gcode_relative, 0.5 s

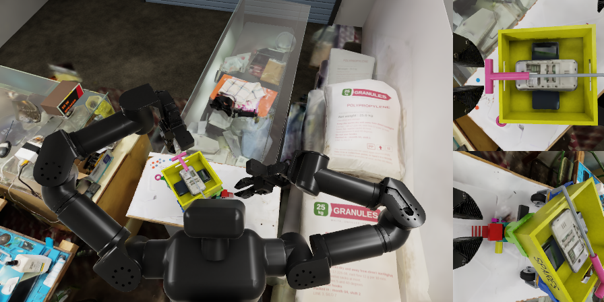R 292 -89 109, 7 65 -76, 100 -7 3, 22. L 413 147 240, 3 1 -100, -51 86 -1, 25. Camera -159 -7 1091, 55 -3 -84, -2 -100 3

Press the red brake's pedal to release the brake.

T1 G91 G1 X-6.4 Y-30.4 Z19.7 A0.1 B0.4 C0.0 S34.9
T2 G91 G1 X0.0 Y0.0 Z0.0 A0.0 B0.0 C0.0 S26.0
